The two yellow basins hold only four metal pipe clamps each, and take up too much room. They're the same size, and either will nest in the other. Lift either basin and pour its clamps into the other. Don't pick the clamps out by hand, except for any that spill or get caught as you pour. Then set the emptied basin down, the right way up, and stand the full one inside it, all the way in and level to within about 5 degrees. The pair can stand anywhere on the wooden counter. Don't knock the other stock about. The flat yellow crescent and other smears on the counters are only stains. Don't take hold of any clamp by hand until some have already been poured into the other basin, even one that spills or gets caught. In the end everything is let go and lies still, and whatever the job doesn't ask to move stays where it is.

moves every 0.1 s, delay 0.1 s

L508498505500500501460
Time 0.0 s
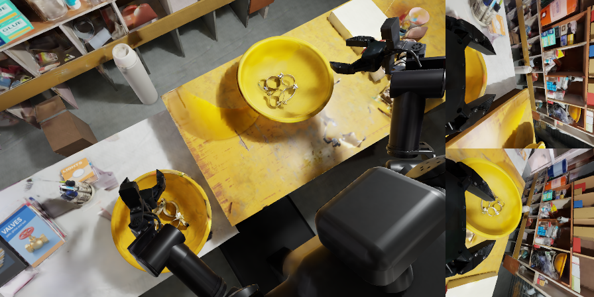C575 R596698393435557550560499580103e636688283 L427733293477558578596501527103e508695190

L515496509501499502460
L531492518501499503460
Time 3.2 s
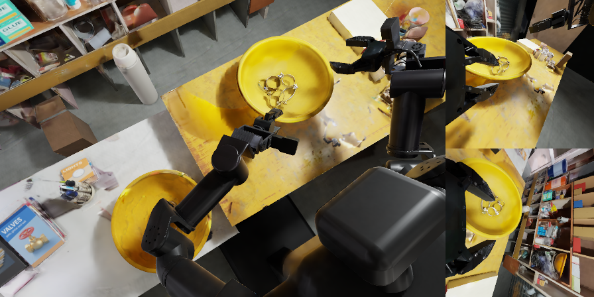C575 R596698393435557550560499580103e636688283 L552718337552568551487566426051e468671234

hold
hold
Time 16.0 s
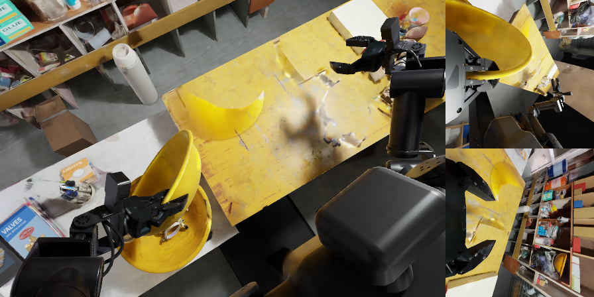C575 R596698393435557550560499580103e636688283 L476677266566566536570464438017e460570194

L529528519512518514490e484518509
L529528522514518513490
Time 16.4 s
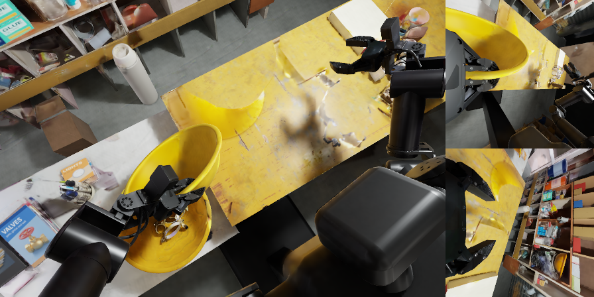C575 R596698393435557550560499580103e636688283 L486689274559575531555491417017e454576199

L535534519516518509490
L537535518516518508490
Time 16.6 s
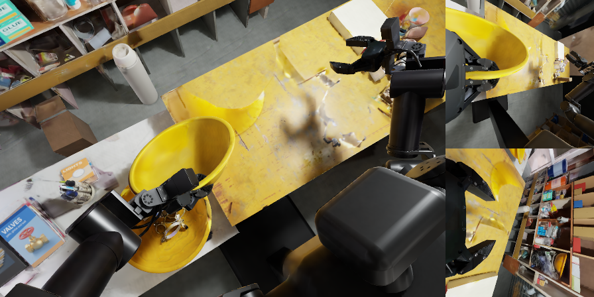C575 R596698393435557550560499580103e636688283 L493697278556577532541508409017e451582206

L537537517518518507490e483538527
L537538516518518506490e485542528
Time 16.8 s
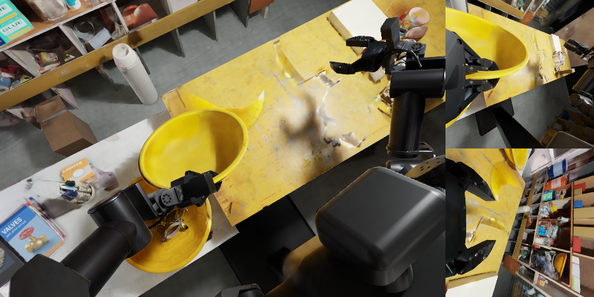C575 R596698393435557550560499580103e636688283 L498703281555576533530519407017e449586211

L538539515518517504490
L539540515519518504490
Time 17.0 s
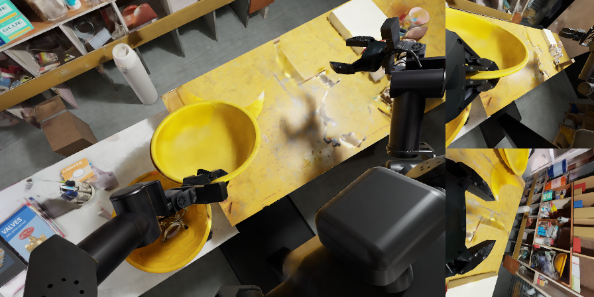C575 R596698393435557550560499580103e636688283 L505711284556575536517532407017e446594217

L538541511518516502490
L536540508516514501490e501547530
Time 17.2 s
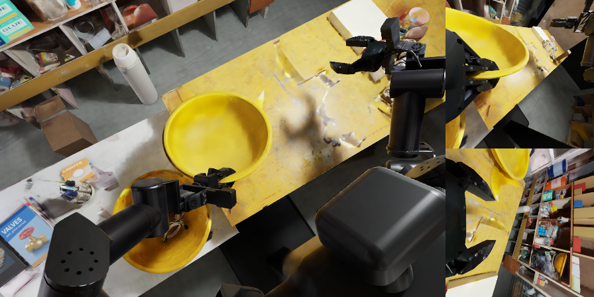C575 R596698393435557550560499580103e636688283 L511719287557572539504545411017e445602224

L529537504513511500490e502544522
L525532504511508499490
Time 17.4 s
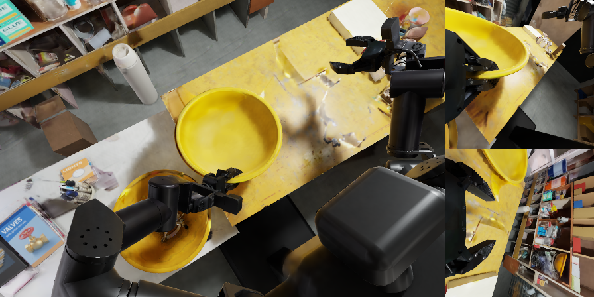C575 R596698393435557550560499580103e636688283 L518729288561568541493556417017e446613231

L518526504508505499490
L514521503505503498490
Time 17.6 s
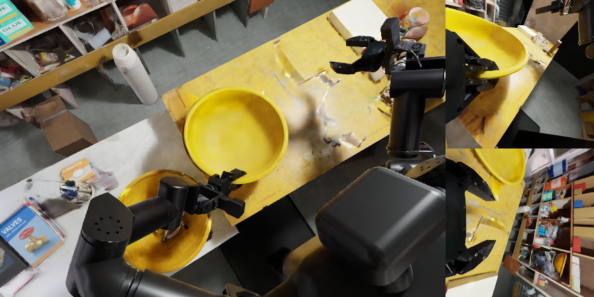C575 R596698393435557550560499580103e636688283 L520734289562567542490559420017e447618234

L509516503504501498490
L506514504503501499490
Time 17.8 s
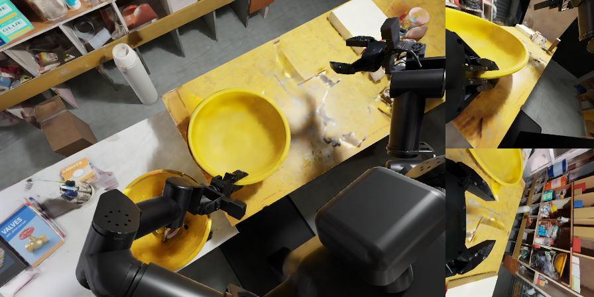C575 R596698393435557550560499580103e636688283 L522738289563565542489561422017e448622236

L503509501
L502503500
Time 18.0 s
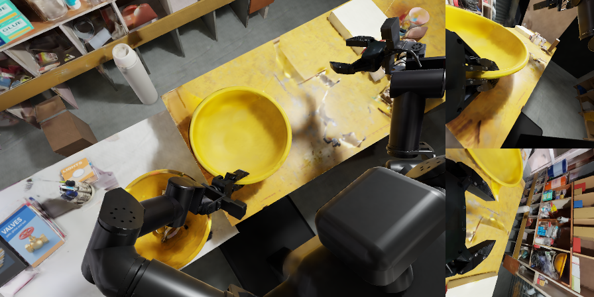C575 R596698393435557550560499580103e636688283 L523740290563564543489563423017e448625237

hold
hold
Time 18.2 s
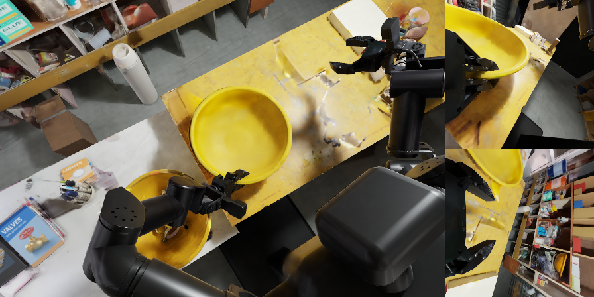C575 R596698393435557550560499580103e636688283 L523741290563564543489563423017e449625237

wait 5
L500500499500500500534
L500500499500500500534
L500500499500500499529
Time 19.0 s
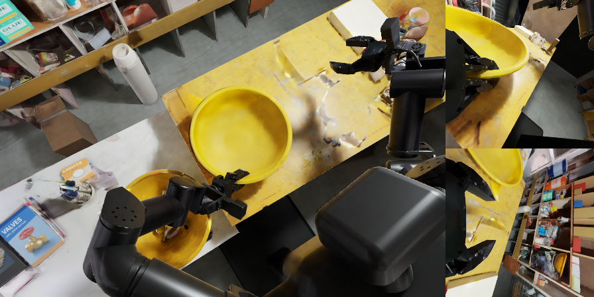C575 R596698393435557550560499580103e636688283 L523741290563564543489563423029e449625237

L500500500500500499513
hold
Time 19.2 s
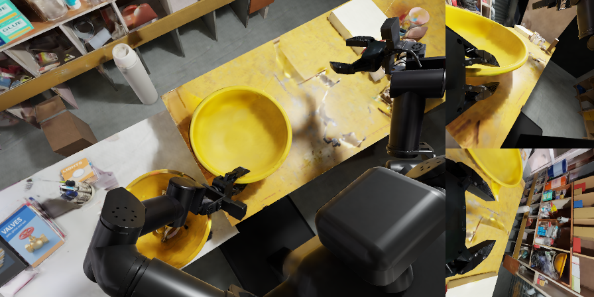C575 R596698393435557550560499580103e636688283 L524741289564564543489563423047e449625237

hold
hold
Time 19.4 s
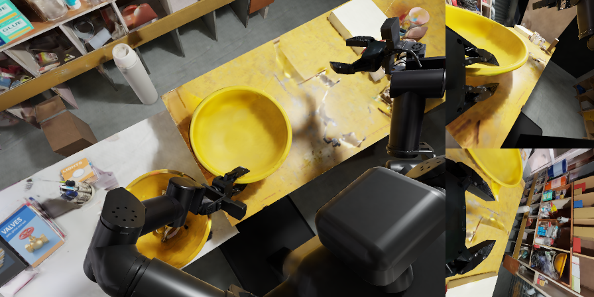C575 R596698393435557550560499580103e636688283 L523741289564564543489563423050e449626237

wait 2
L494494497
L489488493
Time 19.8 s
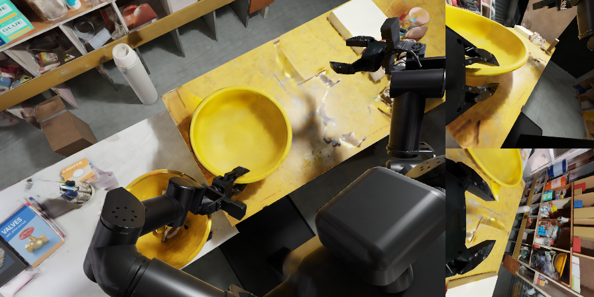C575 R596698393435557550560499580103e636688283 L523741289564564543489563423050e448625237

L479480487
L472473482
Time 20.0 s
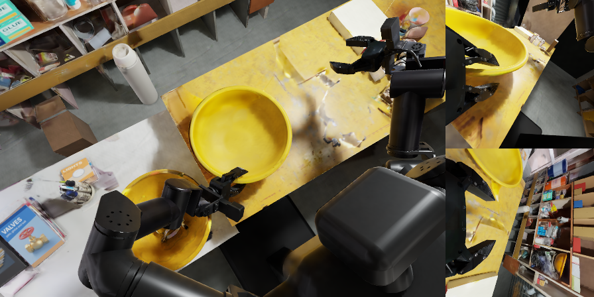C575 R596698393435557550560499580103e636688283 L521738287564563543489563423050e447622234

L466468481
L465466482
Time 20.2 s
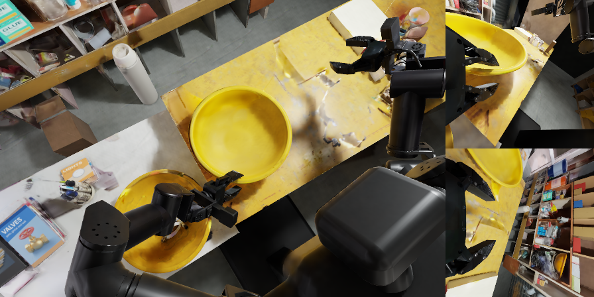C575 R596698393435557550560499580103e636688283 L515733283565564542489563423050e444617228

L463478480501496503500e489480451
L462491478501493504500e491488448
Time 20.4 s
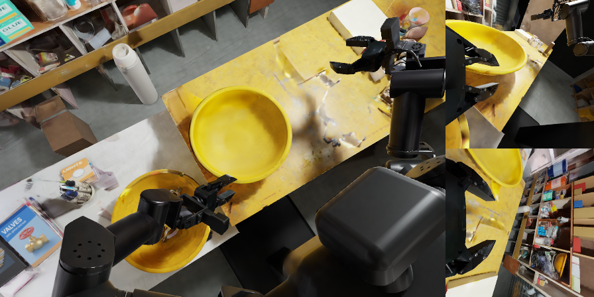C575 R596698393435557550560499580103e636688283 L509727278564564542489562423050e442612220

L460500467501489504500
L456505459501489506500
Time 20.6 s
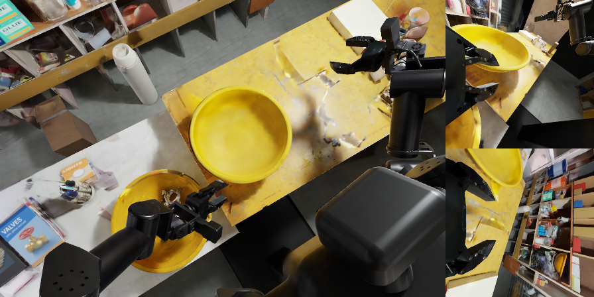C575 R596698393435557550560499580103e636688283 L499726271558566547492563422050e441610207

L456508453501488506500
L456508453502489506500e506490452
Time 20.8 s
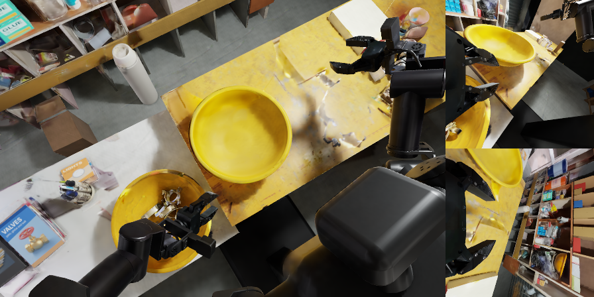C575 R596698393435557550560499580103e636688283 L492728263553568550494562422050e441608199

L458509450501489507500e507488465
L458511451501489508500
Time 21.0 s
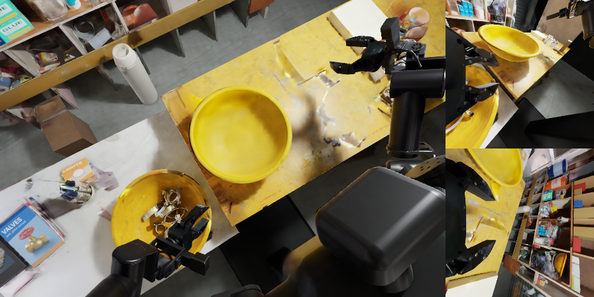C575 R596698393435557550560499580103e636688283 L484730253546570555497563422050e442606191

L460512448501490508500
L461514444501490508500
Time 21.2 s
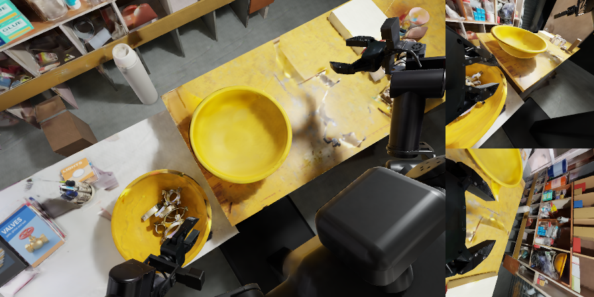C575 R596698393435557550560499580103e636688283 L474733241536571560500565424050e443604186

L462516442500489509500
L464517441500489509500
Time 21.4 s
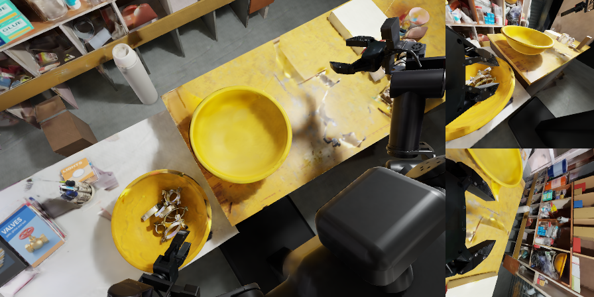C575 R596698393435557550560499580103e636688283 L468735233529572563502566425050e443604185

L466517441500489509500
L466518441500488510500
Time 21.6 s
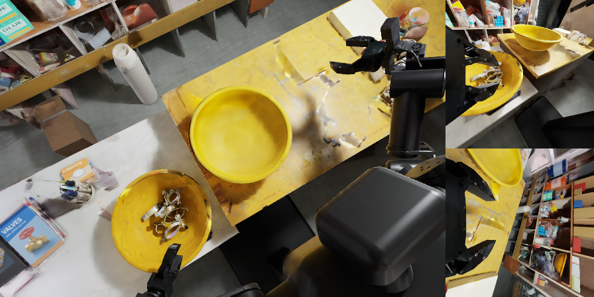C575 R596698393435557550560499580103e636688283 L460738222519573566503567426050e444605182

L472516448501489510500
L476515454501490509500
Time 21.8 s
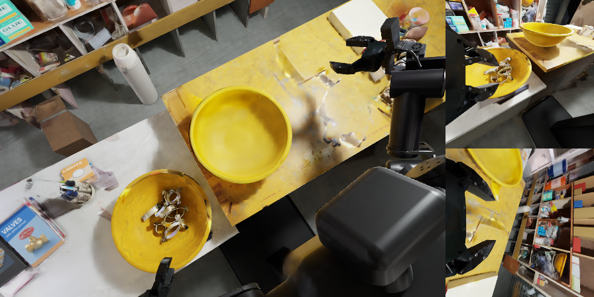C575 R596698393435557550560499580103e636688283 L453741211508573568504568427050e444608179

L483511466501492506500
L488509475500493505500
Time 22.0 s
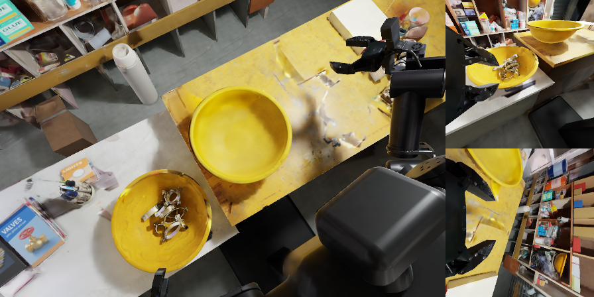C575 R596698393435557550560499580103e636688283 L449743203500572569505569428050e445612175

L494505487500496503500
L500502494
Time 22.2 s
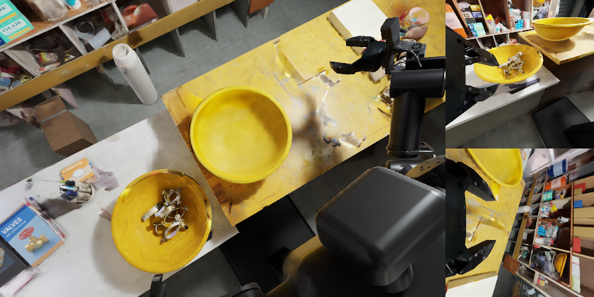C575 R596698393435557550560499580103e636688283 L447745199494572569506569428050e445614174

hold
hold
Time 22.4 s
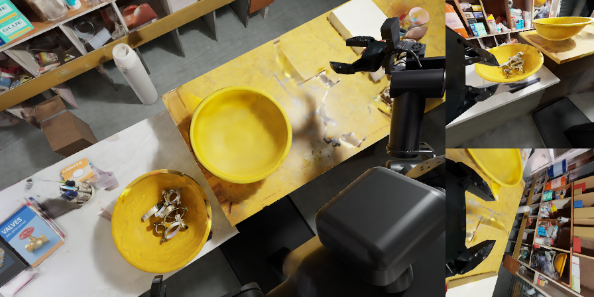C575 R596698393435557550560499580103e636688283 L447745198494572569506569428050e445614173

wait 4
L508500501500498500500
L515500502500496500500
L518509505500494499500
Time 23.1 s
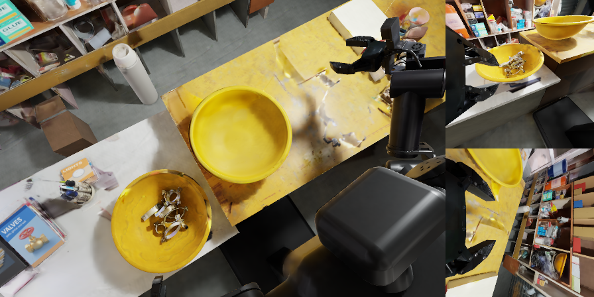C575 R596698393435557550560499580103e636688283 L448745198492572569507569428050e445614173

L514519507500493499500
L507529515501493499500
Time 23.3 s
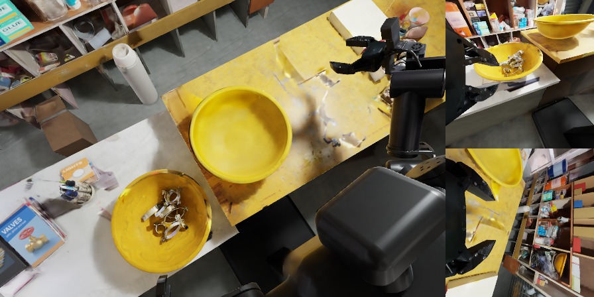C575 R596698393435557550560499580103e636688283 L451747198489573568510569428050e446616171

L501535521501493500500
L494538530502496500500
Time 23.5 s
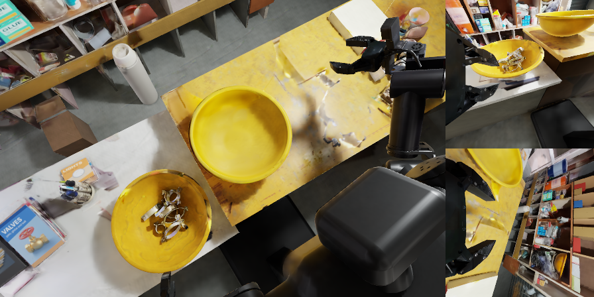C575 R596698393435557550560499580103e636688283 L452756202486573567514568428050e448623167

L493538537
L490535539
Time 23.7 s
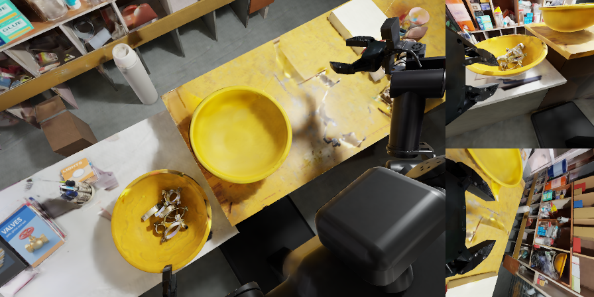C575 R596698393435557550560499580103e636688283 L451762206486573567515568428050e450629164

L491532539
L493525531502499501494
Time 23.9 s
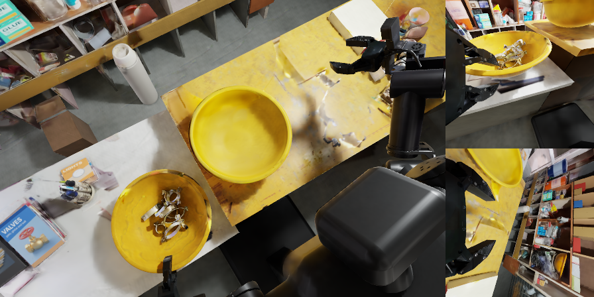C575 R596698393435557550560499580103e636688283 L450769213486573567515568428050e453636162

L494518526502499501494
L496513518501499500487
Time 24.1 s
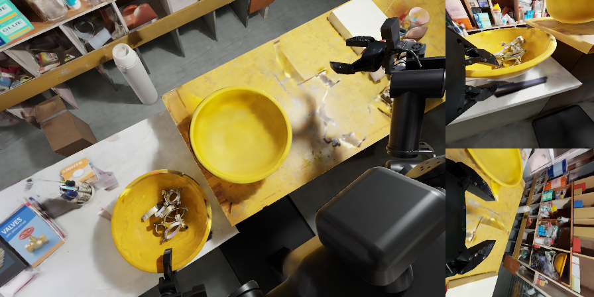C575 R596698393435557550560499580103e636688283 L448774218485573567515569429048e455642160

L496509515501499500490
L498504509501500500460
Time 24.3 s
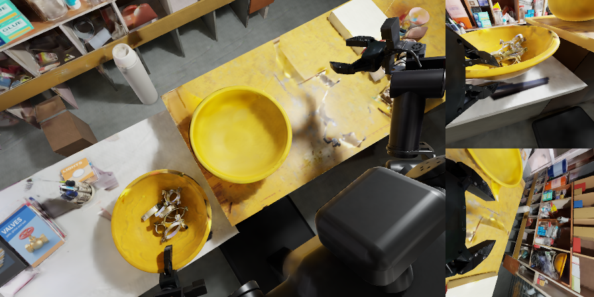C575 R596698393435557550560499580103e636688283 L448777221485572567515569429041e457645160

L499501505501500500461
L499498505501500500471
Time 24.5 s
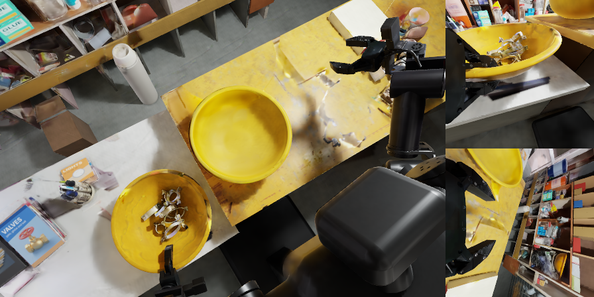C575 R596698393435557550560499580103e636688283 L448779220485573566516568428028e457646160

L498494510503500500475
L498494510503500500475
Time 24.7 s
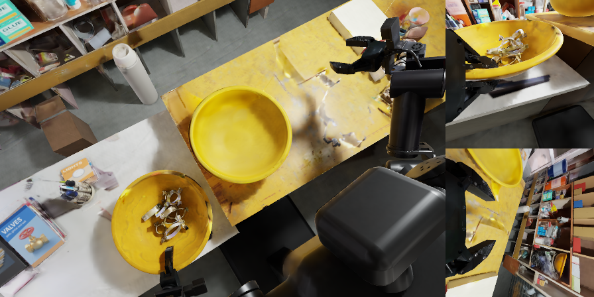C575 R596698393435557550560499580103e636688283 L448779220485574566516567428026e457647160

L498494510503501501475
L497489509
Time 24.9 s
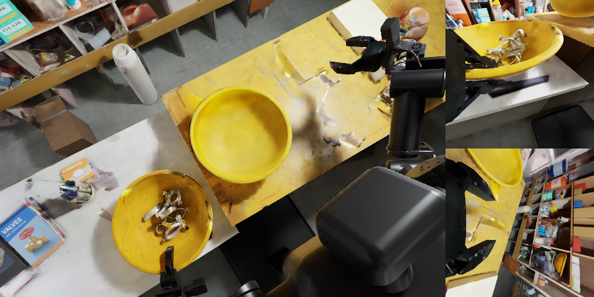C575 R596698393435557550560499580103e636688283 L448779220485574566516568428026e457646160

L497484508
L497477504
